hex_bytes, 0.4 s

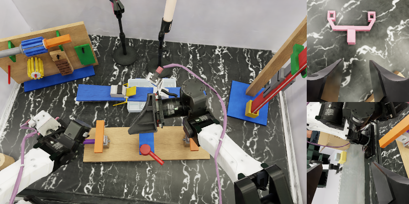R -49 641 216, -99 4 -13, -3 89 46, 80. L -323 830 234, -55 62 55, 69 -3 73, 42. Camera 893, 1 91 41, 100 -1 0

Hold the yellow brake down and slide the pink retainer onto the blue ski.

8008008008008008001DB7FC8017FF7F88007F9899
